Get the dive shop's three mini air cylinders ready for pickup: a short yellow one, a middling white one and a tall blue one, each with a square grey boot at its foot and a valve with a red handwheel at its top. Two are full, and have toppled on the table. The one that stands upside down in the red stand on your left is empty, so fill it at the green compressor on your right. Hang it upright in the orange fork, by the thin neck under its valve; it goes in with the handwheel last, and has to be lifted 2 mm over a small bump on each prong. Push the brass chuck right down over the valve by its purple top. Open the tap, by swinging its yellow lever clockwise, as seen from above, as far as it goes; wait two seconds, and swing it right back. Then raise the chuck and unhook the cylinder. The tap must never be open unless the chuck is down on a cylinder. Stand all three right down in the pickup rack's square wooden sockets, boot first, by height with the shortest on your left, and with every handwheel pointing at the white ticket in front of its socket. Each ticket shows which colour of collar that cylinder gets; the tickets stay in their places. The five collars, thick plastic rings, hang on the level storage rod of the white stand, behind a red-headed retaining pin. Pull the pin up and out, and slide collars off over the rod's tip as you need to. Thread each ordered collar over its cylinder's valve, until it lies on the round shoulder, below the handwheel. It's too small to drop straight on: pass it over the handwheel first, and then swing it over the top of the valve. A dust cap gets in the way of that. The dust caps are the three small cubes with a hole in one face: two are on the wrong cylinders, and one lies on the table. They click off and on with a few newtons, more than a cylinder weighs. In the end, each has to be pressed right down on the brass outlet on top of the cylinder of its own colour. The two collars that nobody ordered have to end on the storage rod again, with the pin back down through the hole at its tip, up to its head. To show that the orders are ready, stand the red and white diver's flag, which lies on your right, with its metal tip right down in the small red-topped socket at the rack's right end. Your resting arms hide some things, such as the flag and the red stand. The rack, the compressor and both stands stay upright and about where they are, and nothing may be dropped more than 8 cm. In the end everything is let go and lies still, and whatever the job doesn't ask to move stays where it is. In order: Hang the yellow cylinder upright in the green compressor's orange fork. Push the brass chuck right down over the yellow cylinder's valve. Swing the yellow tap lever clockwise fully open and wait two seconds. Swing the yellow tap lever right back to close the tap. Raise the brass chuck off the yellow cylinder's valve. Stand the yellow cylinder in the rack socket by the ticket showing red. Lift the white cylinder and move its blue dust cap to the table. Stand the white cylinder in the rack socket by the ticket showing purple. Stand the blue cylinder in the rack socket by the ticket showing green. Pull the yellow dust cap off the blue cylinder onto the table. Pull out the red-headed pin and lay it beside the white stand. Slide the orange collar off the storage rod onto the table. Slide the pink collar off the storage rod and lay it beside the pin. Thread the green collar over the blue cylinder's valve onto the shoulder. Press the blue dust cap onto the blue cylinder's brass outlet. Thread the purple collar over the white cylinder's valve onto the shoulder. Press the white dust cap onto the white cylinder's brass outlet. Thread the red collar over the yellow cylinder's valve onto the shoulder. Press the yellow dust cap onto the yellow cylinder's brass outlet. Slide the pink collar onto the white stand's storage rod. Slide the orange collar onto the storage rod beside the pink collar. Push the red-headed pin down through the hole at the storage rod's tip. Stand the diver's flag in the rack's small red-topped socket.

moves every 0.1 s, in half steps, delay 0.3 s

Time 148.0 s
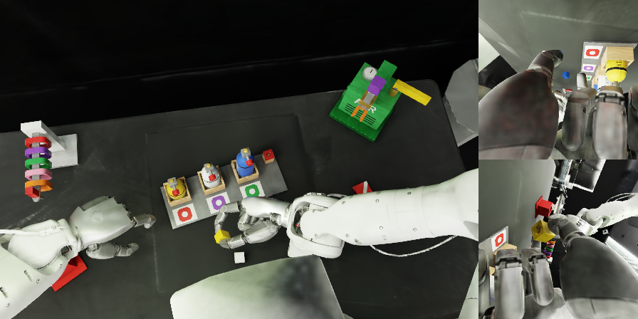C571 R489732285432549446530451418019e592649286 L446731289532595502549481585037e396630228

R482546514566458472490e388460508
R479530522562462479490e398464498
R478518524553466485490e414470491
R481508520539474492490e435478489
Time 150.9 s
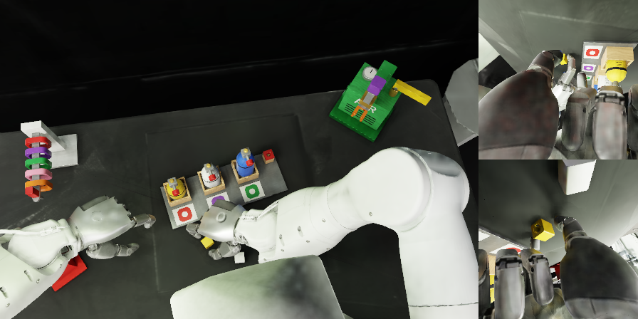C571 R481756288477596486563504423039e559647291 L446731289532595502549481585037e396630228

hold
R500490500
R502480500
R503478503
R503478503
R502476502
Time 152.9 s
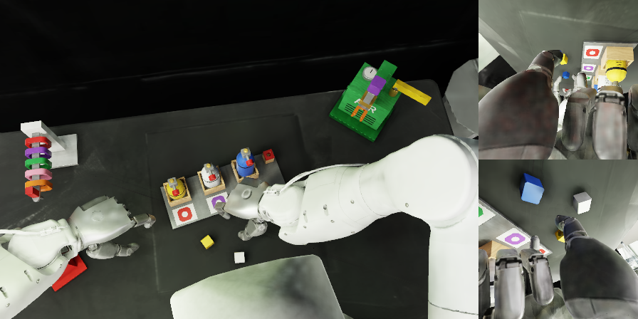C571 R498749298490598485560494420040e568633290 L446731289532595502549481585037e396630228

R528496514499504494500e507484497
R600484547496514481500e523448487
R670460573491526469500e543414471
R692436574484536470500e553402457
R665428551484538482500e549414454
R603446525489526493500e535446465
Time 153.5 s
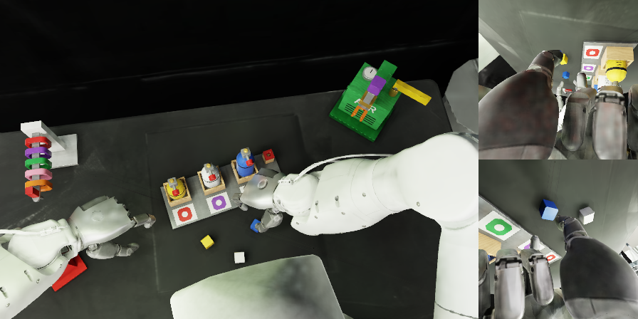C571 R518745307501598481550483415040e572625287 L446731289532595502549481585037e396630228

R539478509496510499500e514480485
R506496501
hold
hold
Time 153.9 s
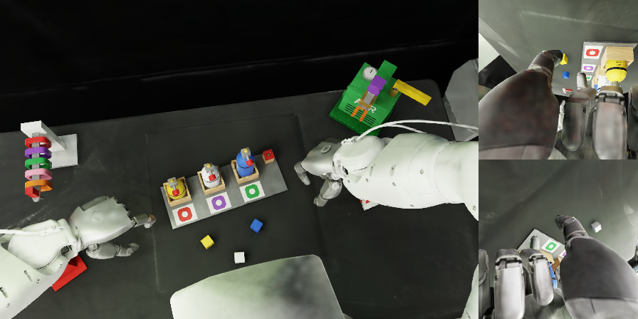C571 R542734314505596473531473409040e580612280 L446731289532595502549481585037e396630228

hold
L492504506497498505500e506492510
L473510521490488518500e521474527
L444512541486476536500e541450546
L410504556486468554500e563432559
L375484562487462569500e583418560
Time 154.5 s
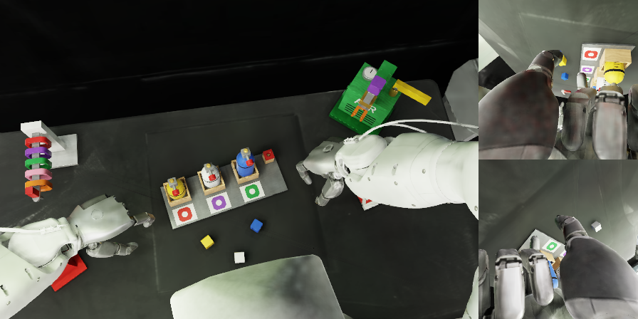C571 R542734314505596473531473409040e580611280 L441733293523597499545490589037e401625233

L350452565493456576500e597416553
L342416563503456579500e604420540
L355392551508462574500e599432526
L387392538509470559500e583448515
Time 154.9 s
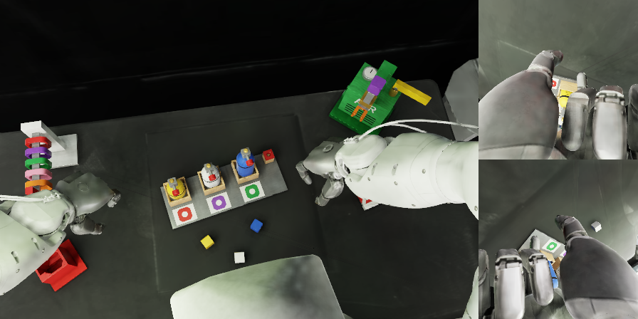C571 R542734314505596473531473409040e580611280 L418729304480598492518512598037e414613242

L434426522506482536500e552470508
L476470507503494513500e520490502
L496494499
hold
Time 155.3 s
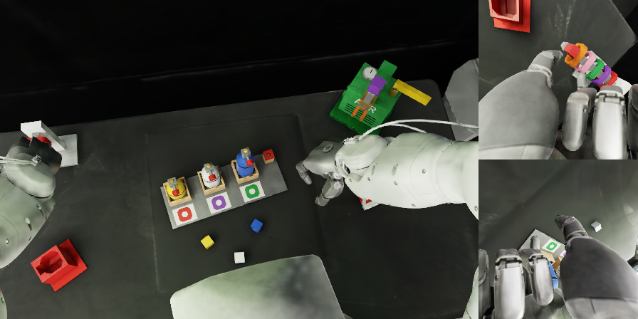C571 R542734314505596473531473409040e580611280 L394709312443582488491508599037e430602246

hold
hold
L497508495502494511500
L492516490505490522500
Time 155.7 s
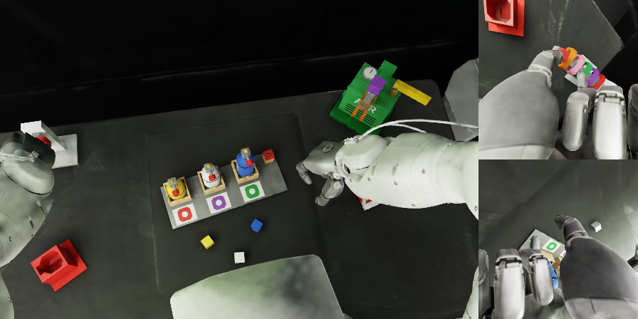C571 R542734314505596473531473409040e580611280 L393708312443581488490507599037e433601247

L494520488505490522496
L494520488504492519500
L497522493502496511500
L500524498
L500524500
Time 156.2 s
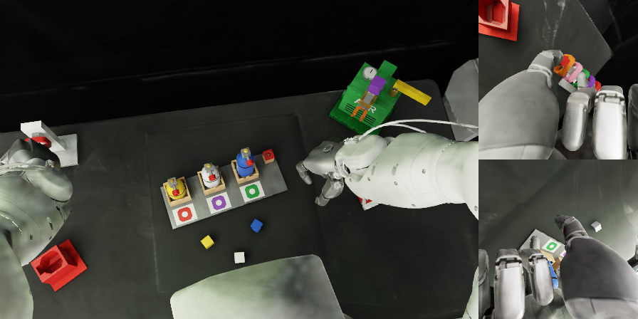C571 R542734314505596473531473409040e580611280 L392712310432572487483501598036e435603251

L500526498e510518519
L500522498500500500494e513516517
L500518500500500502494
L500514500500500500488
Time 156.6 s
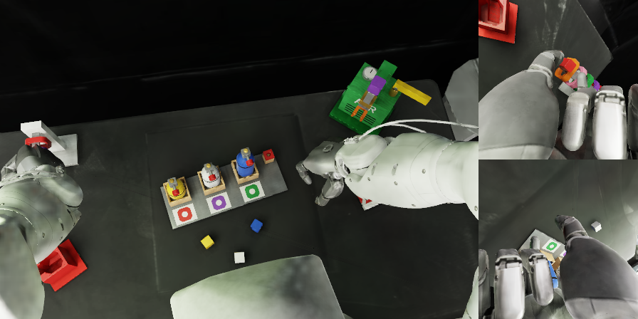C571 R542734314505596473531473409040e580611280 L392717310431571487482501598036e436607254

L500512500500500500491
L500506500500500500479
L500502500500500500483
L500500500500500500490
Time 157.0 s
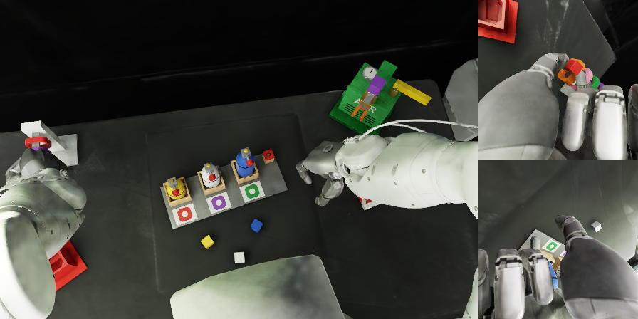C571 R542734314505596473531473409040e580611280 L392720310431571487482501598018e437609256

L500500500500500500490
L500500500500500500490
L500490500
L502480500
L500476500
L500476500
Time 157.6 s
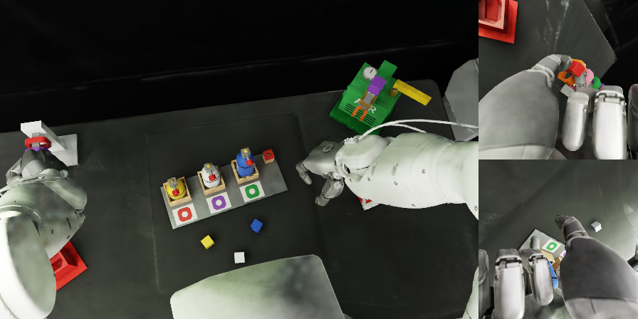C571 R542734314505596473531473409040e580611280 L392720310431571487482501598013e437609256

L500474500
L500474500
L500476500
L500476498
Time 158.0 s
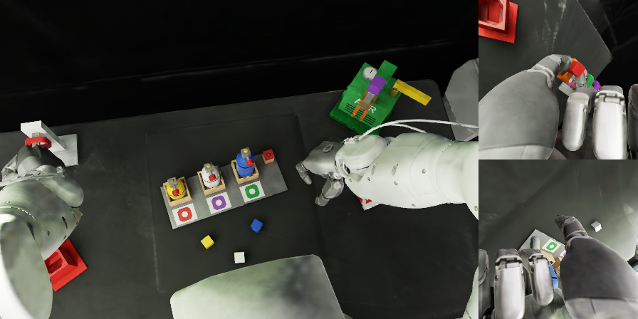C571 R542734314505596473531473409040e580611280 L392715310431571487482501598013e438605253

L500474498
L498474500
L498476500
L500476500
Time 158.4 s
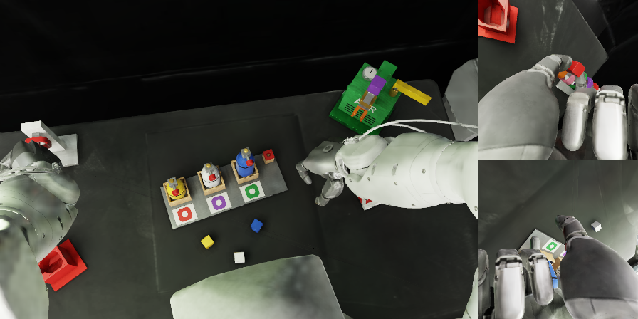C571 R542734314505596473531473409040e580611280 L392709310431571487482501598013e439602251

L500476500
L500476498
L500486498
L500496500
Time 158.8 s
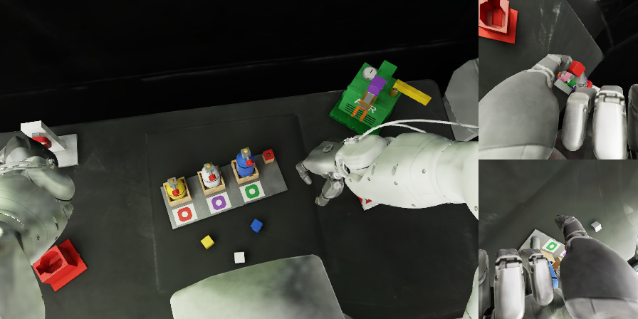C571 R542734314505596473531473409040e580611280 L392704310431571487482500598013e440599248

hold
hold
L511520498500500492490e491506502
L548570498500502471490e467526511
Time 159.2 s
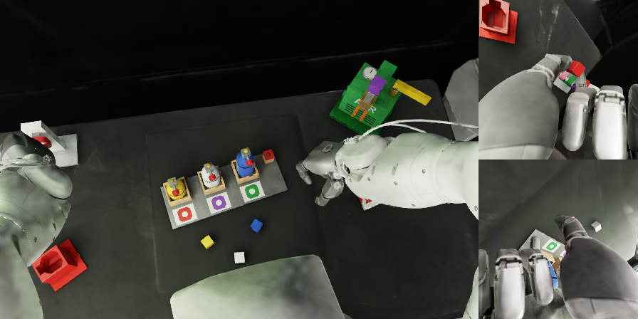C571 R542734314505596473531473409040e580611280 L392702310431571487482500598013e439599248

L595624497502502445490e435552516
L632654489505496425490e410578517
L653652485510488412490e396602507
L650626489517478405490e390618490
L618590496523468407490e391626467
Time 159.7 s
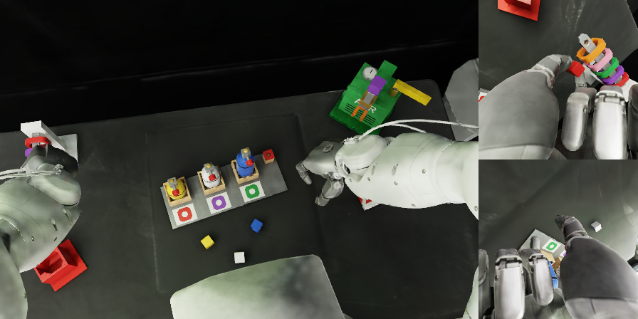C571 R542734314505596473531473409040e580611280 L411725309462592489483505598013e427609249

L567554505529456418490e400622445
L508528508531448435490e416610426
L460514505531446452490e433592417
L429506496528448467490e450568421
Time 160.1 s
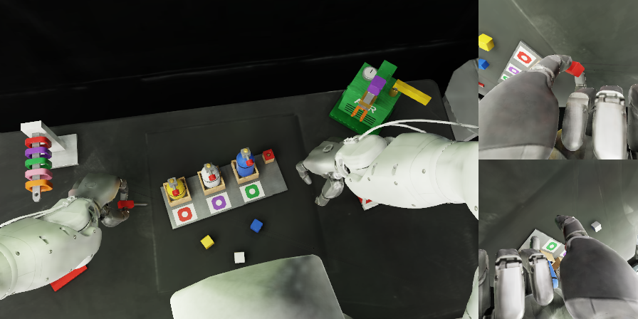C571 R542734314505596473531473409040e580611280 L436746309534594511460504592013e405634241

L425502489521460480490e468544433
L447502490512476490490e483524459
L476500497505490497490e493508484
L496498501
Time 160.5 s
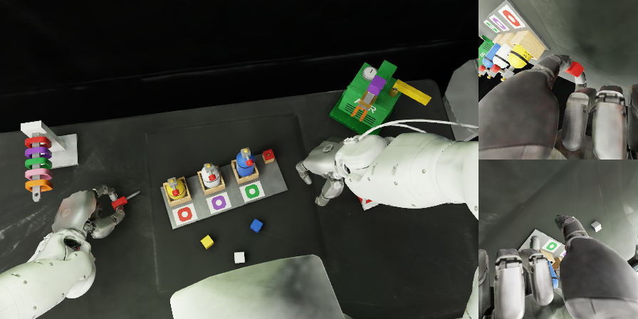C571 R542734314505596473531473409040e580611280 L425747309545581539435500576013e395647230

hold
hold
hold
L500510500
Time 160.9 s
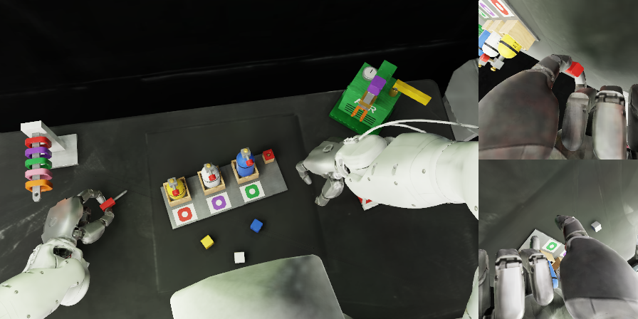C571 R542734314505596473531473409040e580611280 L422747309544579542431500573013e394650227

L500520500
L500524498500502500490
L500522500
L500522500500502498490
L500522500e501522496
L500516498e499518494
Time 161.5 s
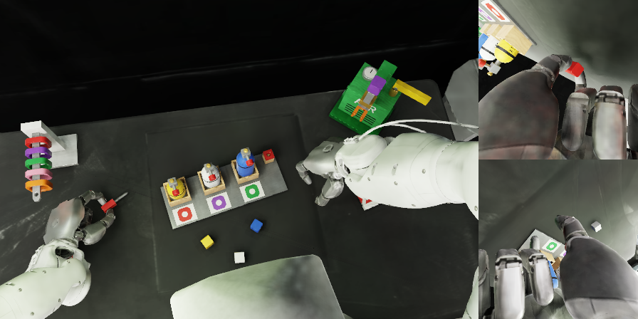C571 R542734314505596473531473409040e580611280 L422752309544579542432500573013e394653228

L498512498
L500506500498500500514
L502502500498500500513
L500500500500500500511
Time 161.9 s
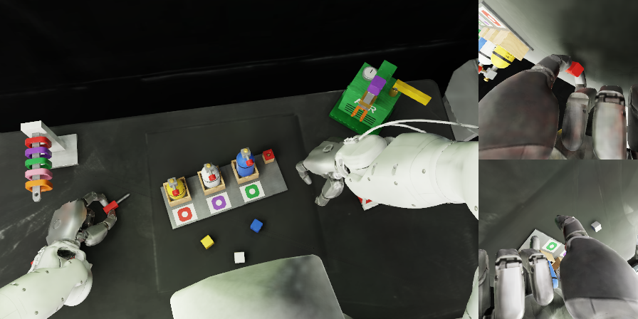C571 R542734314505596473531473409040e580611280 L422755309545579542432500574013e395656228

hold
hold
hold
hold
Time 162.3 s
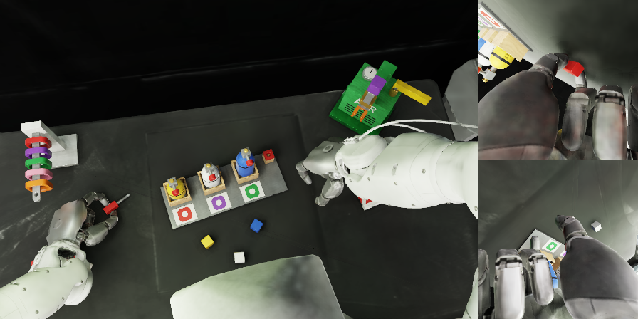C571 R542734314505596473531473409040e580611280 L422755309546579541432500574022e395656228

L505494505
L512488511
L515484514500500500508
L515484514500500500508
L515486514498500500511
L514486511494498501507e497496495
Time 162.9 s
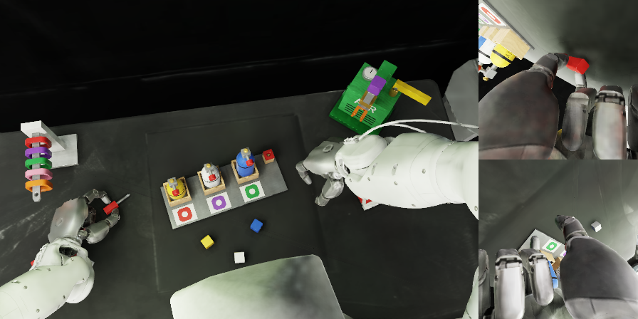C571 R542734314505596473531473409040e580611280 L424753310545579542432500573025e395655229

L511484513485494501515e497486497
L510482512477490501513
L511480515473490500520
L509480514471488500515
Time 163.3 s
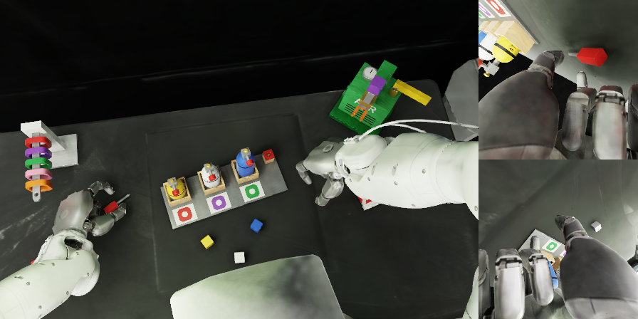C571 R542734314505596473531473409040e580611280 L426750313544581538430504571040e395653230

L506488508485492501507
L503496503
hold
hold
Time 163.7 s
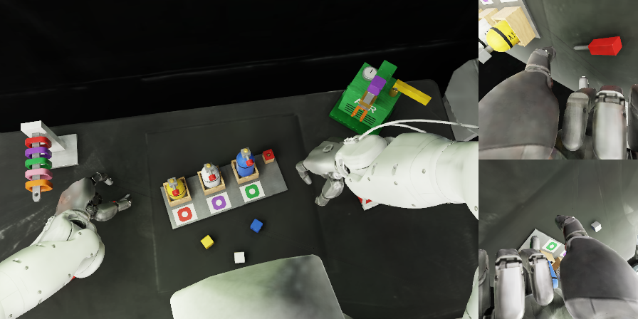C571 R542734314505596473531473409040e580611280 L428746316542587527425516564059e396648232

hold
L508498502496502501500e504492509
L519494508489504504500e519472533
L526482514480504508500e538442560
L510466519474502517500e560412571
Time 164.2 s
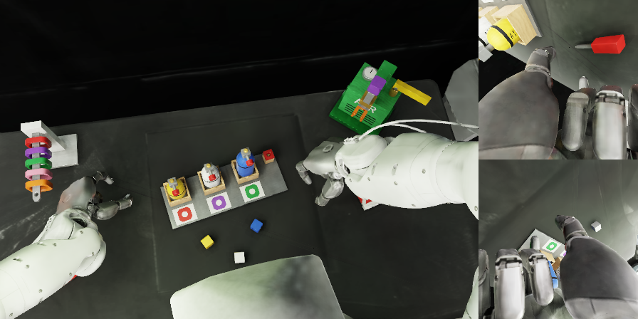C571 R542734314505596473531473409040e580611280 L429746316541587526425516564059e398645235

L477442521473496529500e579388567
L437410523477488538500e595370550
L409382521484480542500e603368527
L400366518493476539500e599384506
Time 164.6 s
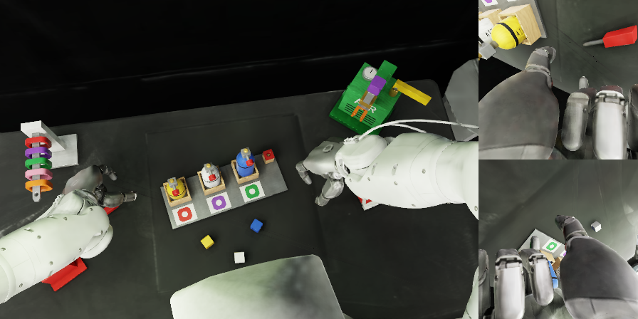C571 R542734314505596473531473409040e580611280 L429740319530595510422518560059e409630245

L411374513499476533500e584410492
L445414508501484521500e551448491
L481466504500494508500e519480496
L496494499
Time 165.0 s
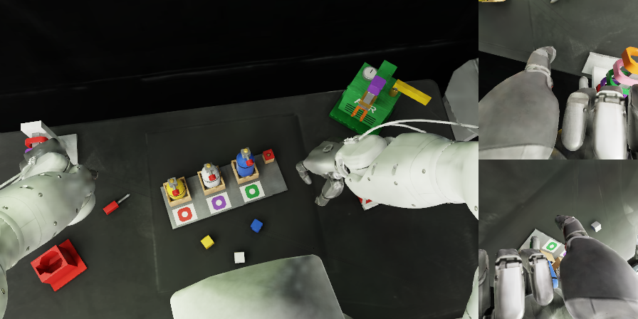C571 R542734314505596473531473409040e580611280 L408712322500600505410498544059e427607249

hold
hold
hold
L497504497500498500500e502502502
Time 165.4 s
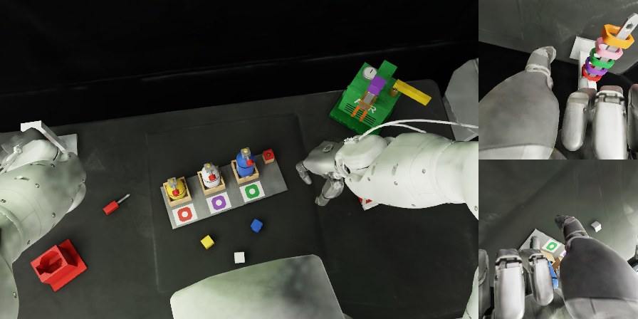C571 R542734314505596473531473409040e580611280 L407710322498600505410496543059e431604249

L486512489496488499500e510504510
L473522482494478499500e520510519
L463528475492470498500e527516527
L459528472492464500500e532520532
L459526474494460501500e538524533
L464524478496460499500e542526534
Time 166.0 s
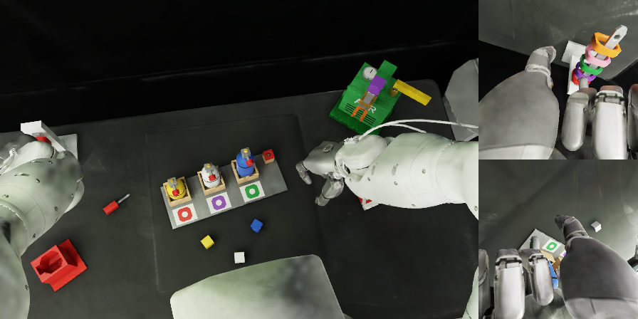C571 R542734314505596473531473409040e580611280 L401714319499600501404499528059e435606252

L471518485500464500500e540526532
L477512493502470502500e537526527
L484510496502474500500e532524522
L492508500502482500500e525518516
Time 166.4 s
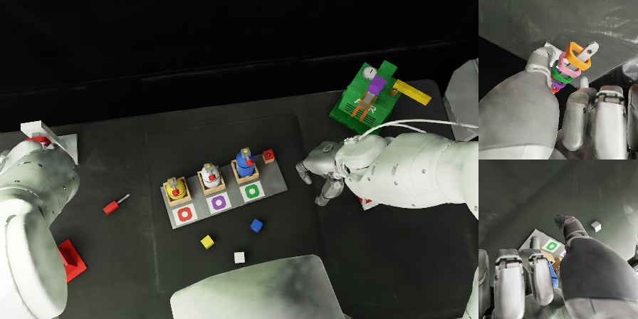C571 R542734314505596473531473409040e580611280 L393718314499600499400499498059e442610258

L498504502502490500500e516510510
Le507504504
hold
hold
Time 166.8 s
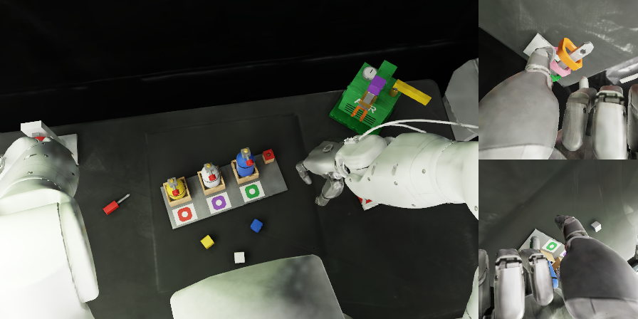C571 R542734314505596473531473409040e580611280 L391720314499600500401499484059e447614262

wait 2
L500510500
L500520500
L500524500
L500524500
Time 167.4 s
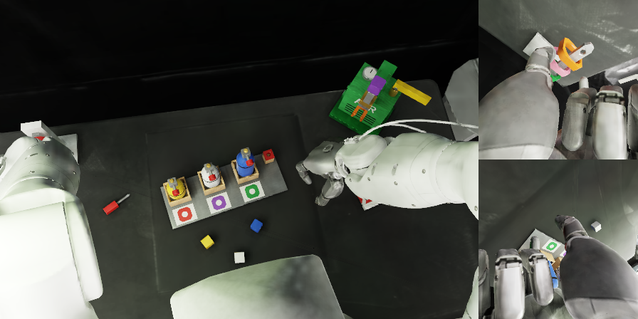C571 R542734314505596473531473409040e580611280 L391721314499600500401499484059e448615263

L500522500
L500522500
L500518500
L500514500
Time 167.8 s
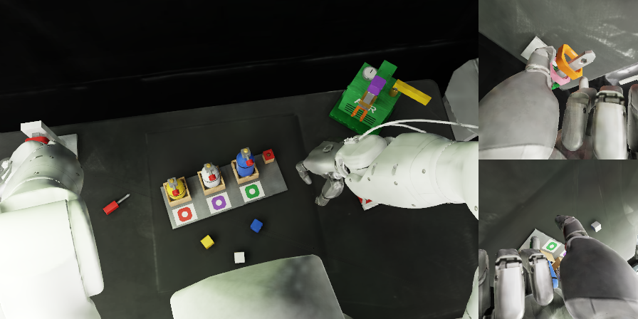C571 R542734314505596473531473409040e580611280 L391726314499600500401499484059e447618264

L500508500500500500460
L500502500500500500460
L500500502502500500460
L500500500502500500460
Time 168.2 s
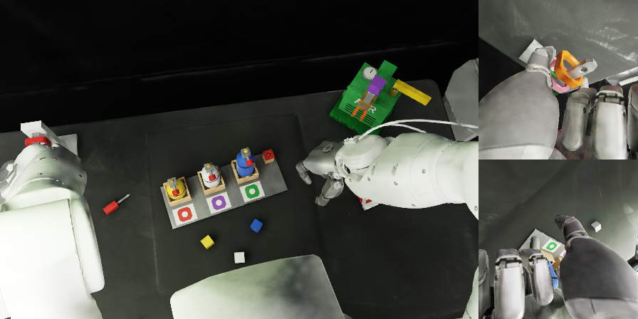C571 R542734314505596473531473409040e580611280 L391729314499600500401499484043e447621265

L498500500500500500460
L499492496
L500482492
L503486486
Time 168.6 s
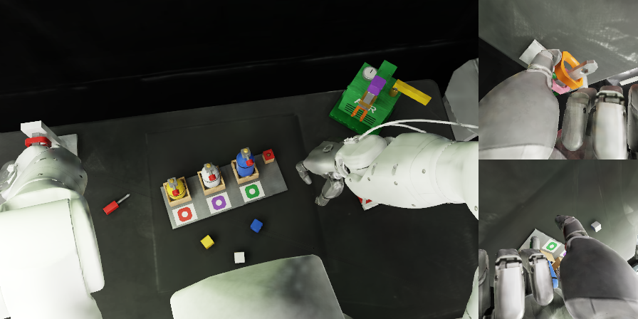C571 R542734314505596473531473409040e580611280 L391729314499600501401499484043e447620265

L505496479
L503500476
L503498476e488484489
L503498476e486482489
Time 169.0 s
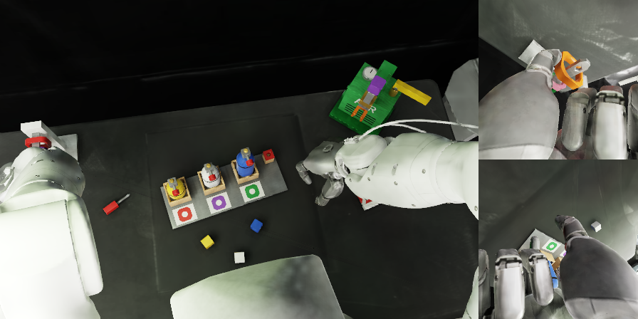C571 R542734314505596473531473409040e580611280 L392727310499600500401499484043e447617263

L503500476
L503500486
L503498488
L504500484
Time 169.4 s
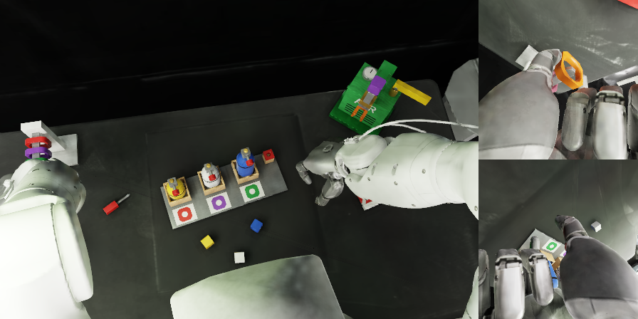C571 R542734314505596473531473409040e580611280 L393727305499600500401499484043e446614262

L501500486
L501498488
L501494488
L503494488
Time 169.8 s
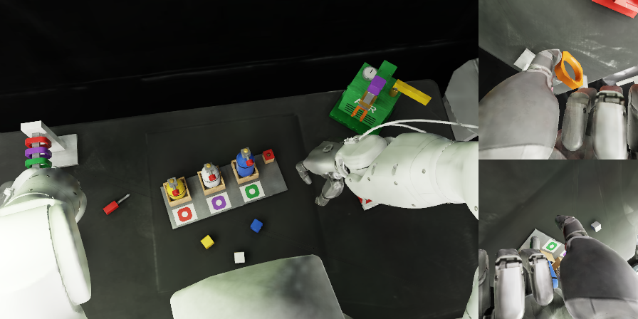C571 R542734314505596473531473409040e580611280 L393727302499600500401499484043e446613261

L502496492e488490491
L501490488e489486487
L502484484
L501480486
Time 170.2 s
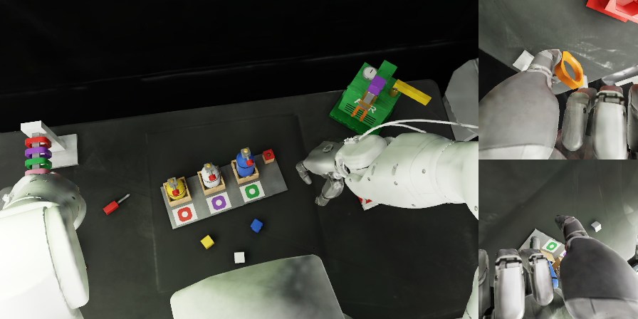C571 R542734314505596473531473409040e580611280 L394726299499600500401499484043e445610259

L502480484
L502488492
L500496500
hold
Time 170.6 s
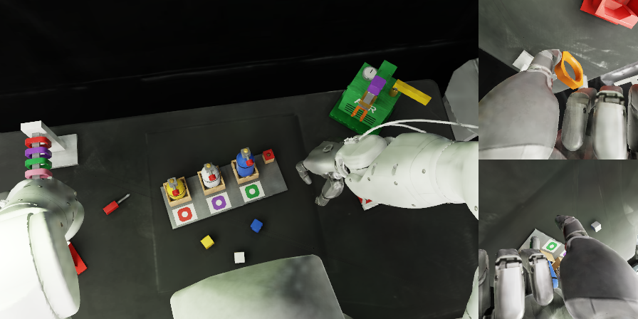C571 R542734314505596473531473409040e580611280 L394722295499600500401499484043e445607257

hold
L522514501502504500490e507506506
L575550496502512500490e528522521
L628586478500520500490e552540534
L650598452498526502490e563550539
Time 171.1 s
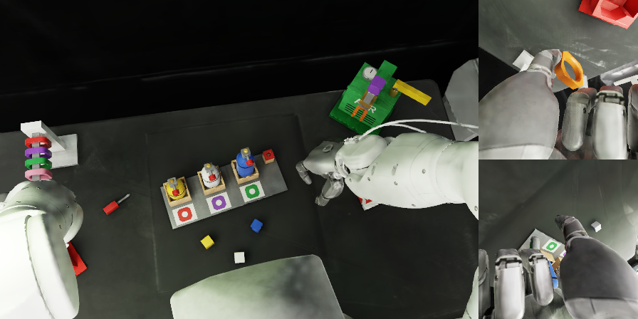C571 R542734314505596473531473409040e580611280 L396723296499600501401499485043e447608258

L633584438495526503490e560550532
L587552450496518501490e541534519
L534520477498508500490e517514506
L505502495
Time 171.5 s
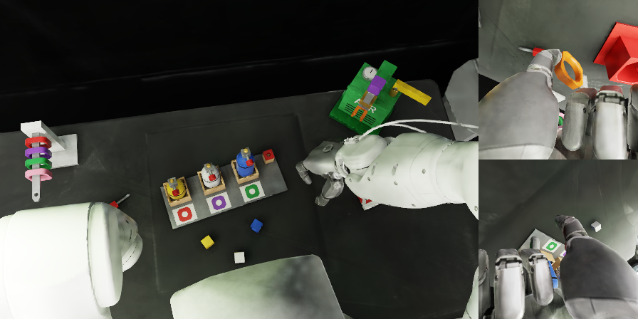C571 R542734314505596473531473409040e580611280 L424741287498600500400498502043e456615263

hold
hold
hold
hold
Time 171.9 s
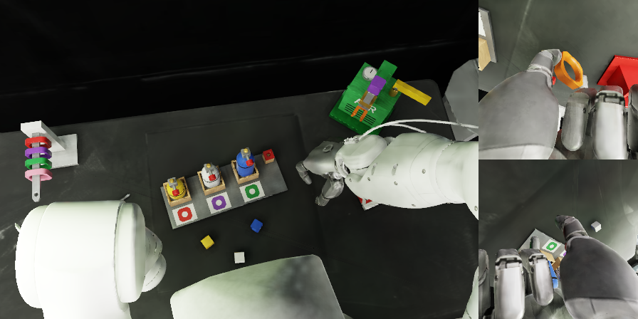C571 R542734314505596473531473409040e580611280 L428744284498600499400498505043e458619265

L500510500
L500520500
L500524500e466522507
L500522500e460520505
L498514498
L498512498
L500516500
